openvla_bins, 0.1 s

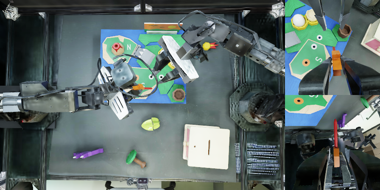R 46 -53 610, -52 52 68, 47 84 -28, 23. L -16 -19 605, 70 -15 70, 46 84 -28, 11. Camera 861, -2 -5 -100

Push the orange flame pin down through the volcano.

128 128 128 128 128 128 100 128 128 128 128 128 128 0
